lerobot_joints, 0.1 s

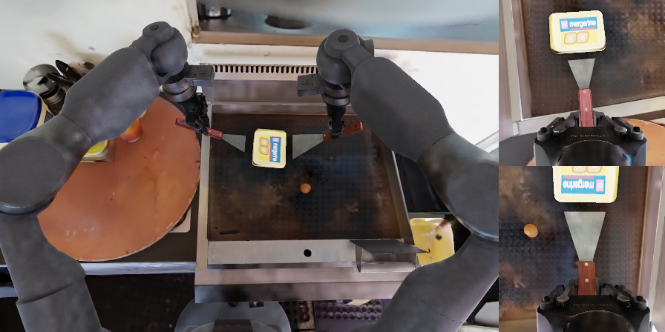R joints -119 -67 73 69 32 -31 -87, 559 -283 222, -2 -25 -97, 100 -9 0, 26. L joints 132 72 -81 -56 -54 18 79, 589 73 183, -7 -25 -97, -99 16 3, 22. Camera 149 0 965, 39 -5 -92, -2 -100 5
{"right_j1.pos": -119.0, "right_j2.pos": -67.2, "right_j3.pos": 72.9, "right_j4.pos": 68.9, "right_j5.pos": 32.1, "right_j6.pos": -31.5, "right_j7.pos": -86.7, "right_grip.pos": 26, "left_j1.pos": 132.0, "left_j2.pos": 71.6, "left_j3.pos": -81.4, "left_j4.pos": -56.2, "left_j5.pos": -54.4, "left_j6.pos": 17.9, "left_j7.pos": 78.9, "left_grip.pos": 22}

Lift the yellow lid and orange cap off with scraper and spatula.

{"right_j1.pos": -119.1, "right_j2.pos": -67.3, "right_j3.pos": 72.9, "right_j4.pos": 69.1, "right_j5.pos": 32.2, "right_j6.pos": -31.7, "right_j7.pos": -86.4, "right_grip.pos": 0, "left_j1.pos": 132.0, "left_j2.pos": 72.6, "left_j3.pos": -81.1, "left_j4.pos": -55.7, "left_j5.pos": -54.1, "left_j6.pos": 18.4, "left_j7.pos": 79.3, "left_grip.pos": 0}
